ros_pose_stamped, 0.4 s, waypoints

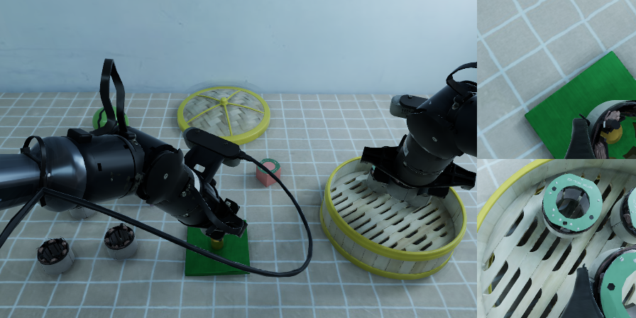R 417 -245 104, 44 -20 -88, -39 -92 1, 46. L 366 51 79, 40 -27 -88, -57 -82 -1, 46. Camera 11 20 514, 75 -1 -67, -1 -100 1
right_pose: {position: {x: 0.4167, y: -0.2446, z: 0.1041}, orientation: {x: 0.950, y: -0.191, z: 0.242, w: 0.055}}
right_gripper: {position: 0.0462}
left_pose: {position: {x: 0.3662, y: 0.0509, z: 0.0793}, orientation: {x: 0.925, y: -0.287, z: 0.239, w: 0.071}}
left_gripper: {position: 0.0463}

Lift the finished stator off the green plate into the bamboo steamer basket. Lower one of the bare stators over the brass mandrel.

right_pose: {position: {x: 0.4167, y: -0.2461, z: 0.0899}, orientation: {x: 0.950, y: -0.192, z: 0.242, w: 0.055}}
right_gripper: {position: 0.0353}
left_pose: {position: {x: 0.3642, y: 0.0502, z: 0.0694}, orientation: {x: 0.926, y: -0.287, z: 0.232, w: 0.075}}
left_gripper: {position: 0.0350}
